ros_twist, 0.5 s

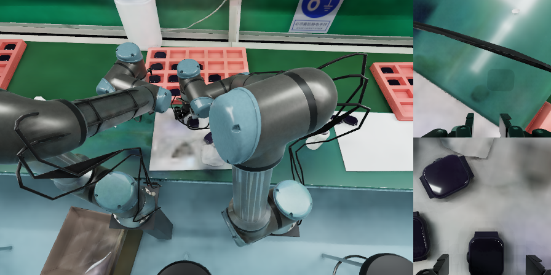R 377 67 29, 0 0 -100, -33 95 0, 88. L 395 255 71, 0 0 -100, 81 59 0, 33. Camera -185 -14 930, 47 2 -88, 4 -100 0

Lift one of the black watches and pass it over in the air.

right_twist: {linear: {x: 0.000, y: -0.001, z: 0.002}, angular: {x: 0.00, y: 0.00, z: 0.00}}
right_gripper: {position: 0.088}
left_twist: {linear: {x: 0.000, y: 0.000, z: 0.000}, angular: {x: 0.00, y: 0.00, z: 0.00}}
left_gripper: {position: 0.033}
